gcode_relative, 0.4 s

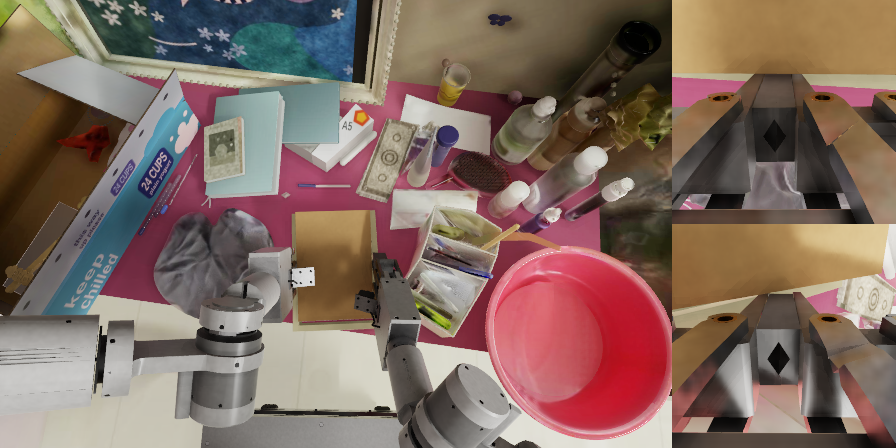R 509 -112 47, 68 6 -73, 73 -7 68, 0. L 498 44 45, 29 -3 -96, -96 -4 -29, 0. Camera 371 -45 775, 27 1 -96, 1 -100 -1

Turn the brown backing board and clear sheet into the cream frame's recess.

T1 G91 G1 X-3.5 Y0.6 Z-0.3
T2 G91 G1 X-4.3 Y1.0 Z-1.6
